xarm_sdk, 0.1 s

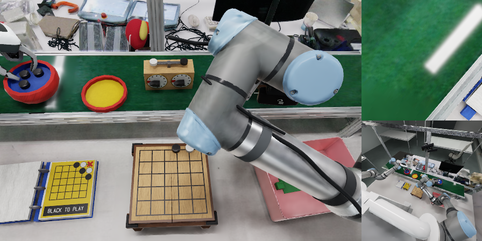R 619 -281 86, 8 39 -92, 87 -47 -13, 36, tips -35 105 202, -33 156 203, -24 122 123, -45 121 109, -64 116 91. L 728 403 66, -39 -39 -84, 78 -63 -7, 38, tips 40 104 197, 36 156 199, 26 121 120, 47 120 105, 66 113 87. Camera 194 -24 623, 52 -8 -85, -7 -100 5
right.set_servo_cartesian([618.8, -280.6, 86.5, -172.1, -22.1, 58.6])
right.set_gripper_position(318)
right.move_thumb(-35.1, 104.7, 202.0)
right.move_index(-33.2, 156.1, 203.3)
right.move_middle(-24.3, 121.8, 123.2)
right.move_ring(-45.5, 121.2, 108.8)
right.move_little(-64.0, 115.6, 91.0)
left.set_servo_cartesian([727.7, 403.5, 65.6, -175.3, 33.0, 53.6])
left.set_gripper_position(333)
left.move_thumb(39.7, 103.8, 197.4)
left.move_index(35.7, 156.2, 199.3)
left.move_middle(26.2, 121.1, 119.6)
left.move_ring(47.3, 119.7, 104.9)
left.move_little(65.7, 113.2, 87.3)

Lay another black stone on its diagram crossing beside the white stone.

right.set_servo_cartesian([659.5, -344.3, 102.2, -173.7, -14.1, 50.3])
right.set_gripper_position(419)
right.move_thumb(-35.0, 104.2, 202.2)
right.move_index(-33.1, 156.6, 203.5)
right.move_middle(-24.2, 121.8, 123.1)
left.set_servo_cartesian([726.5, 401.9, 63.6, -175.1, 33.1, 53.6])
left.set_gripper_position(314)
left.move_thumb(39.7, 104.0, 197.3)
left.move_index(35.8, 155.6, 199.1)
left.move_ring(47.3, 119.6, 105.0)
left.move_little(65.7, 113.3, 87.2)
